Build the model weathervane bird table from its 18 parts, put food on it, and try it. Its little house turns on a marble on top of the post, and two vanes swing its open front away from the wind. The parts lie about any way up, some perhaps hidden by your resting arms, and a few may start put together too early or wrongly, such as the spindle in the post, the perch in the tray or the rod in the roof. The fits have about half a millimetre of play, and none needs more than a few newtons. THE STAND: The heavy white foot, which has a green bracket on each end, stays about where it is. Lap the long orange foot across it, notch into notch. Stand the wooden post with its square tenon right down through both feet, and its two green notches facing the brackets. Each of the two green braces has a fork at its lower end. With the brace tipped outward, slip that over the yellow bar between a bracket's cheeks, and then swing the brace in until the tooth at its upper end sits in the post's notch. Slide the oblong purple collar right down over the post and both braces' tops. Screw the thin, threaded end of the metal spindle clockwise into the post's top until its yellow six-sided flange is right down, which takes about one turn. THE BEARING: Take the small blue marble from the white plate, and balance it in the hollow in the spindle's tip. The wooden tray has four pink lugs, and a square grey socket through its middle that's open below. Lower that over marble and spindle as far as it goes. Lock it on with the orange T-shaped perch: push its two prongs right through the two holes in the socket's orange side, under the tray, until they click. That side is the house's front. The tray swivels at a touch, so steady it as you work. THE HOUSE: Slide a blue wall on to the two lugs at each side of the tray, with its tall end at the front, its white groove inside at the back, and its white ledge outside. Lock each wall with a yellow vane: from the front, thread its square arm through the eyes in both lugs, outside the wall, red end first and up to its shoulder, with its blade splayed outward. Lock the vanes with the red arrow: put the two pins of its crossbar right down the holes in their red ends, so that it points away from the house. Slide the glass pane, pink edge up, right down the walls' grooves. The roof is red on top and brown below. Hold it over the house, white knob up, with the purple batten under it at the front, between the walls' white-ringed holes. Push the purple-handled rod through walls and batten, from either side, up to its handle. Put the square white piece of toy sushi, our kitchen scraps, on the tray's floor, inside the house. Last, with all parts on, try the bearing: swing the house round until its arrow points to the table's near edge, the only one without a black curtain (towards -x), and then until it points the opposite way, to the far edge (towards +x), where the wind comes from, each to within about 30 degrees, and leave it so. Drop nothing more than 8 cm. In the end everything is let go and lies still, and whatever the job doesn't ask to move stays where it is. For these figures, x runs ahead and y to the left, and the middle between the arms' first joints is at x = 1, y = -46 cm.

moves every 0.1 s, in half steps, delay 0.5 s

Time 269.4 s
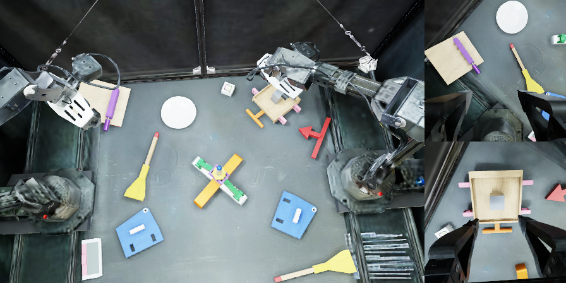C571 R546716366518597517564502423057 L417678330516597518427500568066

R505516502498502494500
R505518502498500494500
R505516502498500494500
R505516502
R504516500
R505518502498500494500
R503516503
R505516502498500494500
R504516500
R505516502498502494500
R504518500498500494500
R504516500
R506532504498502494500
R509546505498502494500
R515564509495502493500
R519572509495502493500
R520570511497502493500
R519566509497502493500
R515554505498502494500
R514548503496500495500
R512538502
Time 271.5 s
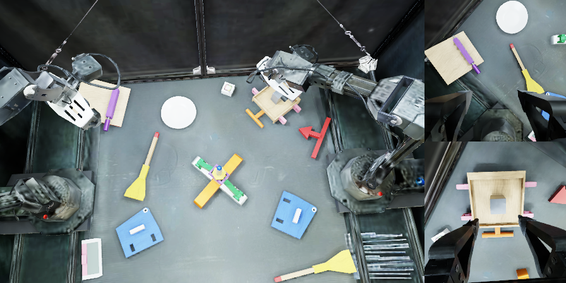C571 R547722367518597517564501423057 L417678330516597518427500568066

R512532502498500494500
R509526501498500494500
R508522499497502493500
R510520498495502493500
R508520499496500495500
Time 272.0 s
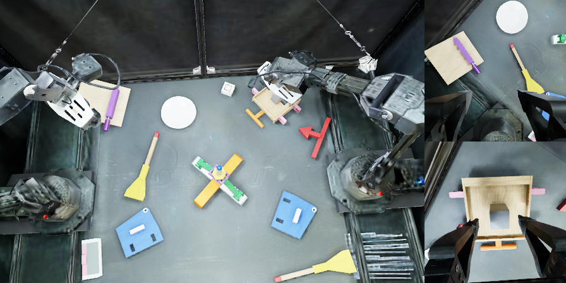C571 R549730369519597517564501423057 L417678330516597518427500568066

R506518500
R507518501
R508518499498502494500
R506518500498502494500
R506518500498500494500
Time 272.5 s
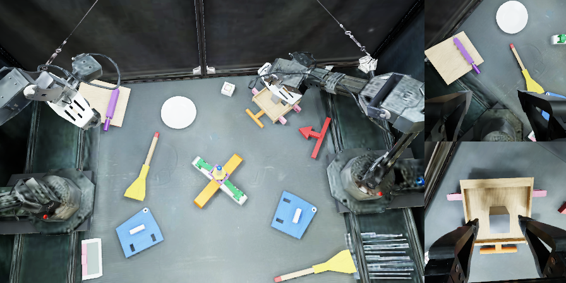C571 R549731369519597517564501423057 L417678330516597518427500568066

R507518497496500495500
R506518498496500495500
R507518497496500495500
R508518499498500494500
R506518500498500494500
R508518499498500494500
R507518497496500495500
R507518497496500495500
R507518497496500495500
R507518497496500495500
R507518497496500495500
R506514500
R506512500
R506512500
R504508500
R502508499
R502508499
R502508499499500498460
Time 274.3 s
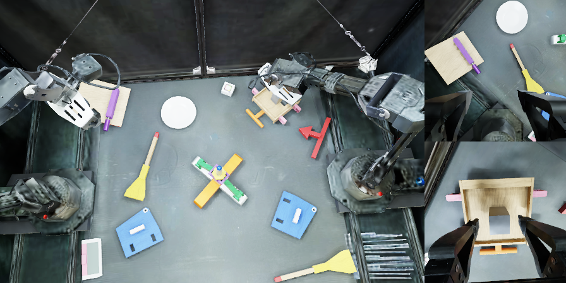C571 R550732369520597516563500423057 L417678330516597518427500568066

R504508498498500496460
R504508498498500496460
R504508498498500496472
R503506501499500498472
R502508499499500498472
R502506499
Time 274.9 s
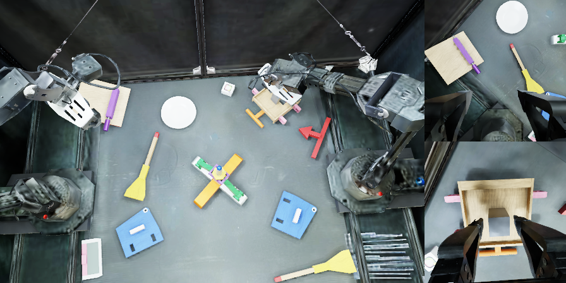C571 R550732369520597516563500423028 L417678330516597518427500568066

R502506499
R502506499
R502506499
R502506499
R502506499
R502506499
R504508498
R502506499
R502490499
R502474499
R496446495498494501490
R484422492500486504490
R465410473501468513490
R451414455499452520490
R439418441500442522490
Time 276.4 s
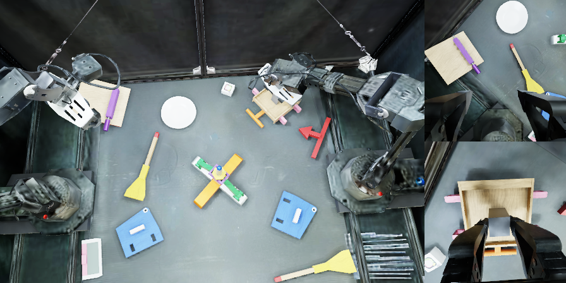C571 R551732368522597515563498423028 L417678330516597518427500568066

R438426435500440522490
R443430430501438519490
R446430431502438521490
R446430431504438520490
R446432431504440520490
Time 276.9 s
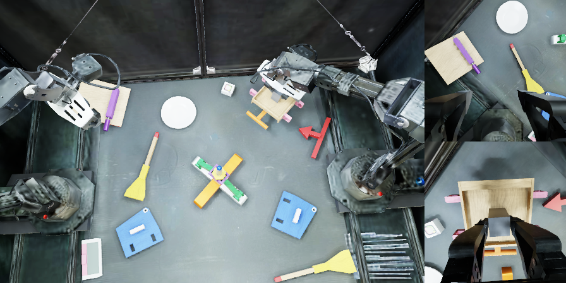C571 R545716362509598517581502441028 L417678330516597518427500568066

R444432432507440521490 L511494495491498495485
R440428432507440523490 L523486493485496491485
R437424435511440526490 L539476488474492485491
R437420435511440528490 L553466487466490480500
R437420435513440527490 L572454481453486474500
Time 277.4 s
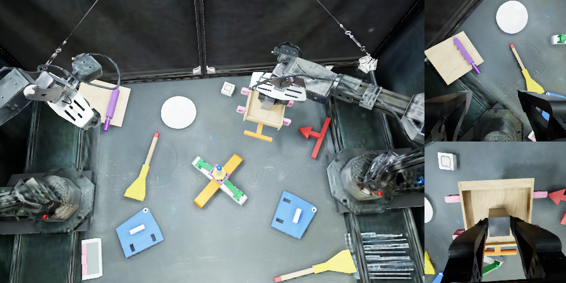C571 R534702347488598516598514485028 L417678330516597518427500568066

R438420433513440527490 L584444478442484470500
R437420431516440528490 L597436473433484469500
R439418430517442530490 L604430470428484467500
R437418431517442530490 L608426468426488468500
R440416432517444532490 L608424468426490468500
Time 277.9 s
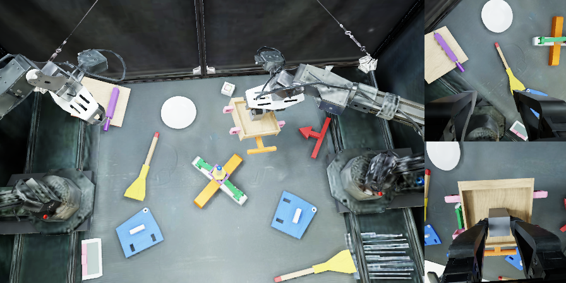C571 R524689334467594511591528532028 L426674326526596497424522561051

R439416430517444532490 L604424468427494470500
R440412427518444534490 L600424470430496471500
R441416429519448535490 L590428472437498472500
R443420430519450535490 L583430470442500474500
R448428437517456530490 L572438470450502477500
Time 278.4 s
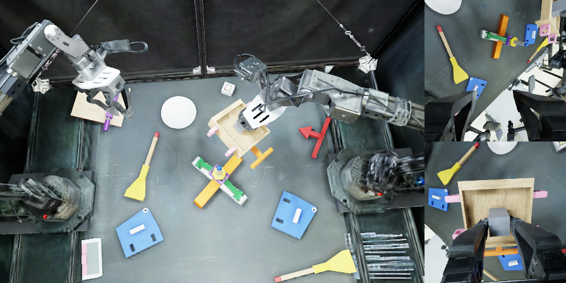C571 R512675320448586502561535571028 L449661320549574454428564526051

R452434442513462527490 L563444474457504479500
R458448450510470524490 L547460472472504485500
R464458459508474520490 L535472468487502488500
R472466468506482515490 L520480470496502491500
R477474475503488512490 L513486475498500494500
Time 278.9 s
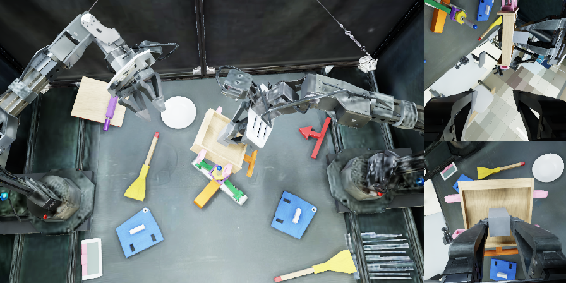C571 R502661307433573490520531593028 L469650316560536429439578487051

R482482482501492508490 L504490483
R486486486498496505490 L499486487
R487488488 L495484489
R487488488 L495484489
R487488490 L494484490
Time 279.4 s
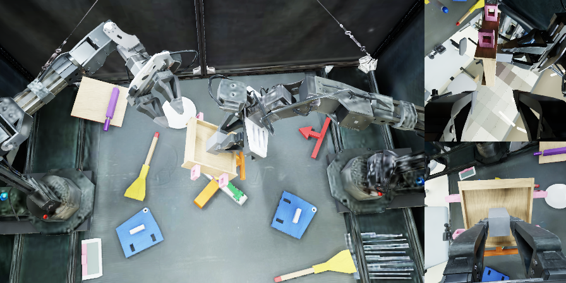C571 R498654301428567483501525597028 L477647311561524425443579478051

R487486488 L494484490
R487488490 L493484488
R488488487 L493484488
R489488489 L493482488
R489488489 L494482490
R489488489 L494482490
R489488489 L494486490
R489488489 L494486492
R489488489 L494486490
R489488489 L494486492
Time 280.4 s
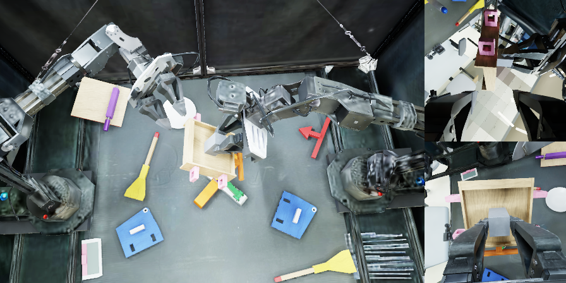C571 R497654300427566483500525597028 L478647311562523425443579477051

R489488489 L494486492
R489488489 L494486492
R492492490 L494486492
R495494493 L494486492
R495498498 L494488492
R497498499 L498494494
L498498496
hold
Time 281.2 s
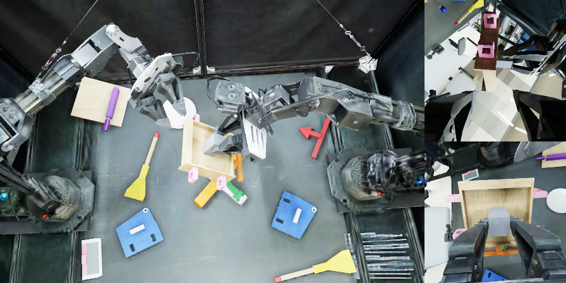C571 R496653299427566482499526597028 L477647311562523425443579477051

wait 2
L506506489
L515512479499502498500
L522518469500502496500
L525522466
L525516466
L525512470
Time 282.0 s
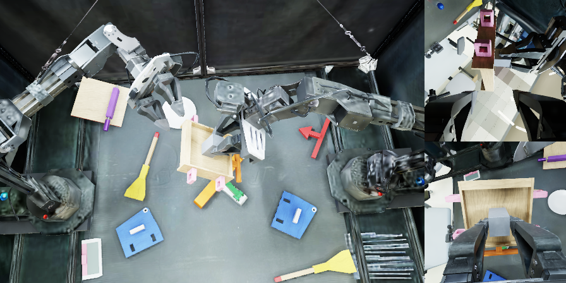C571 R496653299426565482499526597028 L477646309562522424444579477051

L521508476
L515504483
L510502492
L506502493
L504500498
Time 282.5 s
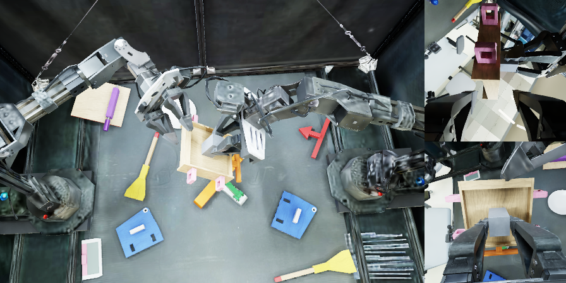C571 R496653299426565482499526597028 L482650302561521424444580478051

hold
hold
hold
L500498500501498497460
L500500500501500497460
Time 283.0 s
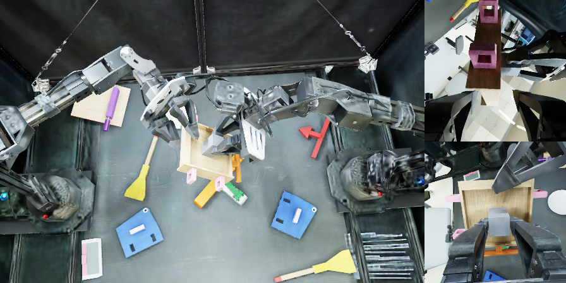C571 R496653299426565482499526597028 L484650299561521424444580478051

L500500500499500498464
L504498505499498498482
L506498504499498498482
R499504498 L505498502499498498482
R499504498 L505498502
R500504500 L505498502
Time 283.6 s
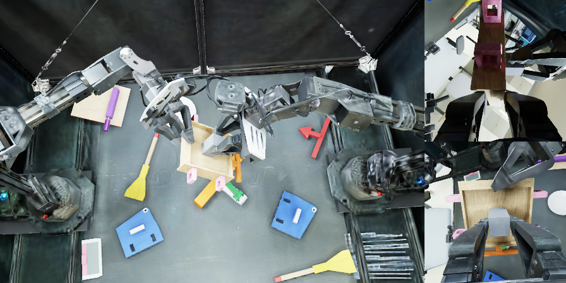C571 R496652299426565482499526597028 L484651299561521423445580479020

R500504500 L505498502
R500504500 L505498502
R500504500 L504498505
R499504498 L504498505
R500504500 L503498503
L503498503
L503498503
L503498503
L504498505
R497504499 L504498505
R498504501 L503498503
L503498503
R498502501500500500531 L503498503
R496502502500500500531 L503498503
R498504501500500500526 L503498503
R500502500500500500507
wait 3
R513492505
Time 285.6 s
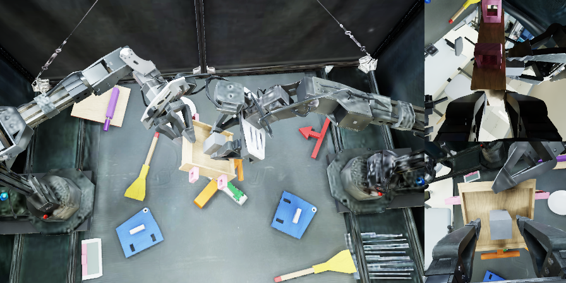C571 R495652299426565482499526597057 L485650299562521424446581478020

R526482506
R547464513
R560444521
R556444516520484502480
R544452508542468502480
R530466499555456503488
R522474491559450502500
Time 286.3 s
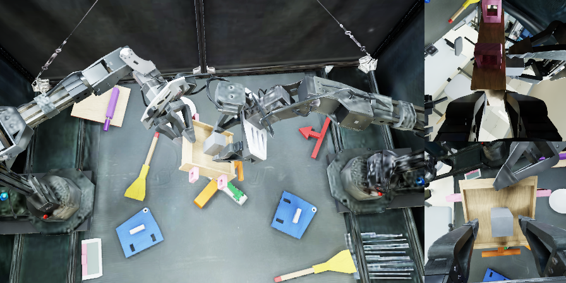C571 R498651298427566480498527596058 L484650299562521424446581478020

R516484487561446501500
R513492488558446500500
R511496489558446498500
R511500489558446498500
R511504489558446498500
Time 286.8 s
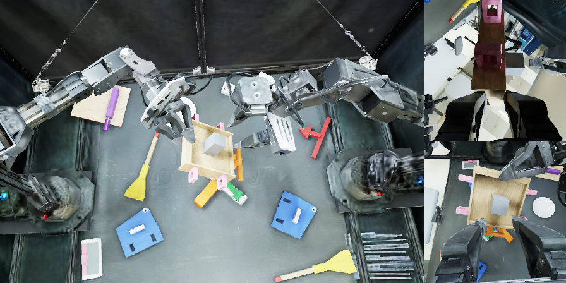C571 R507642300431570483473497596038 L484650299562521424446581478020

R511506489556446499500
R511508489555444497500
R511512489555444497500
R511512491555444497500
R511516489554442495500
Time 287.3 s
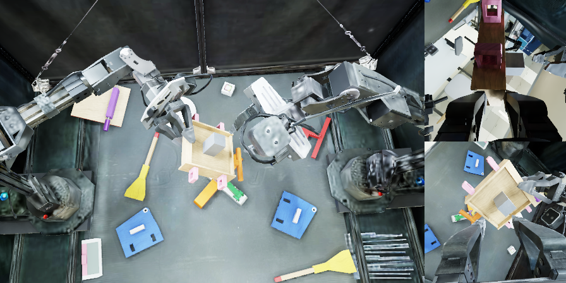C571 R509640297438577487435458563038 L484650299562521424446581478020

R511520489554442495500
R513524490553444493500
R513530490553442493500 L484502498499504498490
R515534489553442491500 L467504498502508495490
R517534493551444492500 L445506497504522483490
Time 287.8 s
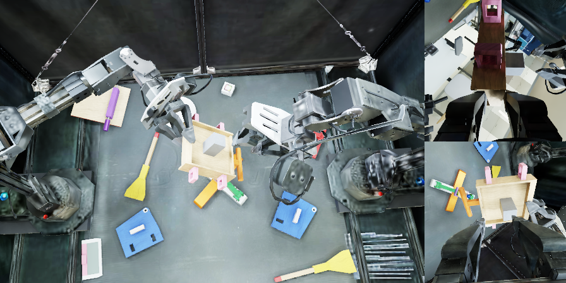C571 R512642294444582494417444504038 L484650299562521424446581478020

R518532492548446491500 L428506499505532474490
R516530496543452493500 L456504508502536469490
R516530496538458493500 L491508515502538467490
R514526497534464493500 L527506517499532472490
R512526497529468492500 L543502515501524476490
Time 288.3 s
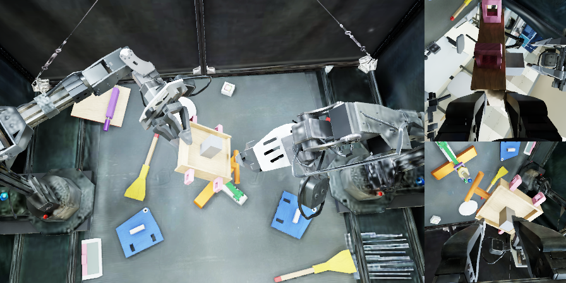C571 R513647291448585502429458444038 L480652299557520420448583483020

R509526501522476495500 L544500508499518483490
R506526504518484497500 L536496504501514487490
R502522506512492497500 L527494502500508489490
R502520506506496498500 L518494501499506492490
R503516507 L509494501
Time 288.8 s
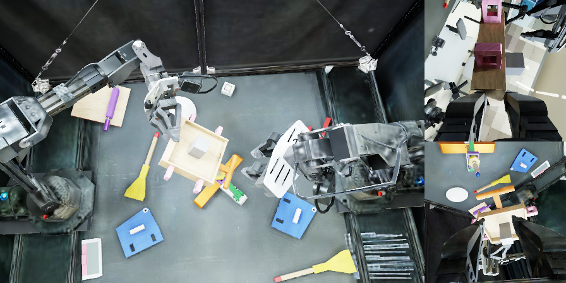C571 R515652289450586509452481414038 L479653302539511409464593496020

R505510507 L504494498
R506506510 L501494497
R506506508 L500494496
R506508508 L500494496
R506506510 L498494496
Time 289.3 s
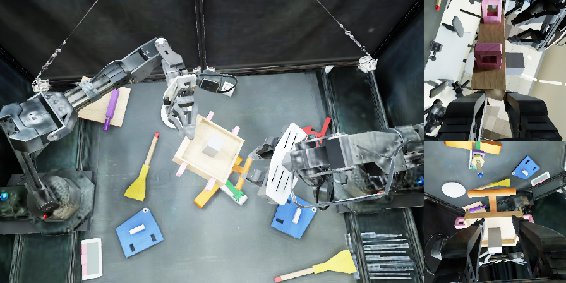C571 R514655288449586510459487410038 L485654303534509406469595497020

R506508510 L500494496
R508506508 L499494498
R506506510 L499494498
R506506510 L498492496
R508506508 L499494498
R506506510 L500494496
R508506508 L500494496
R506506510 L499494498
R508506508 L500494496
R506506508 L500494496
R506508510 L499494498
R506506510 L500494496
R506506510 L500494496
R506508510 L500494496
R508506508 L498492496
R506506510 L498492496
R506508508 L500494496
R506508510 L499494498
R506506510 L500496496
R508504508 L499496498
R506506510 L498496496
R502518514 L499496498
R498530516 L498496496
R492544518501502502500 L498496496
R489550522 L498496496
R487544521 L499496498
R487542516 L498496496
R491534515 L498496496
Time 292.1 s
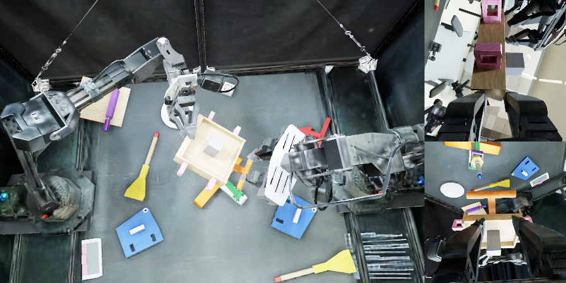C571 R513657288449586510460486409038 L485654303534508406470595497020

R492534512 L499496498
R496528512 L499496498
R497524514 L499496498
R501518513 L499496498
R503516514 L499496498
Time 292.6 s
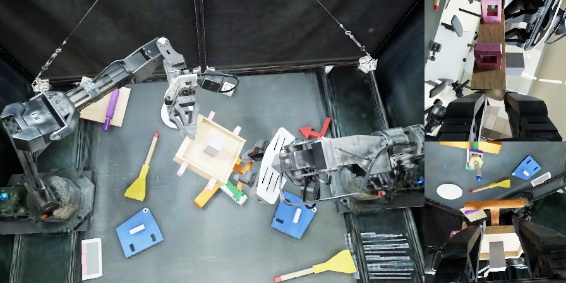C571 R510664290447584509460485410038 L485654303534508406470595497020

R505516511
R505514511
R505512511
R505514511
R505512511
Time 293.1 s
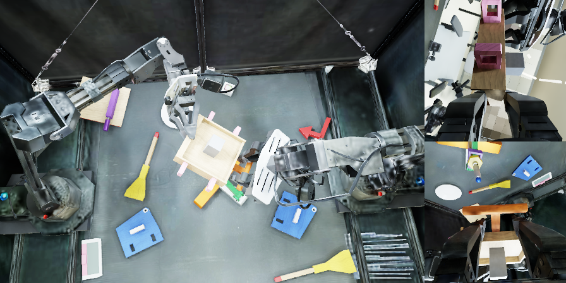C571 R509666290447584509460485410038 L485654303534508406470595497020

R505514511
R505514511
R505512511
R505514511
R505512511
R505514511
R505514511
R505514511
R505512511
R503512514
R505514511
R505514511
R505512511
R505512511
R505512511
R505512511
R505512511
R505512511
R503512514503502497461
R505512511501500497461
R505512511501502497476
R505510511501502497487
R505510511503502497487
R505510513503502497487
R506510510
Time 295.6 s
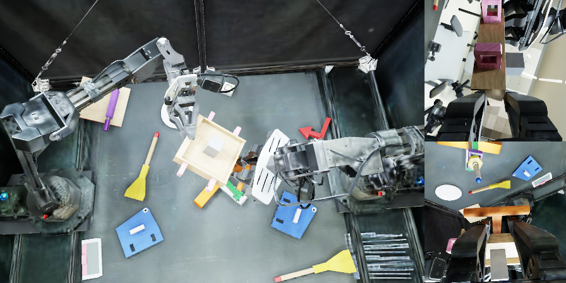C571 R508666290447584509461485409013 L485653303533508406470595498020

R505510513
R505510511
R506510510
R506510510
R505510511
R505512513
R505510511
R506510510
R505512511
R505512511
R506510510
R505510511
R505510511
R505512511
R505510511
R505510511
R506510510
R506510510
R506510510
R505512511
R506512508
R506512510
R506510508
R504510509
R509512507
R514512503
R517514499
R519514499
R521514493
R525514492
R527516491 L494498502
R529514490 L493500503
